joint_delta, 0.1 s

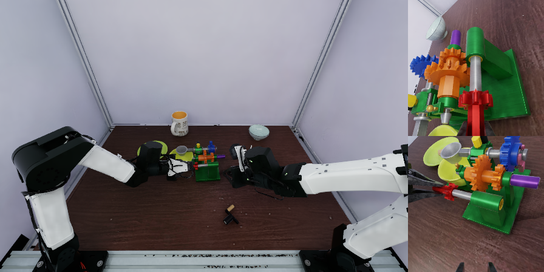R joints 55 82 40 8 8 29, 256 -87 136, 59 58 -56, 48 -81 -33, 20. L joints -39 106 43 38 22 56, 327 63 93, 42 -81 -40, -75 -6 -66, 14. Camera -171 6 665, 77 -1 -63, 0 -100 1

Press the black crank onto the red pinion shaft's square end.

R500500500500500500499 L488508513498485494486
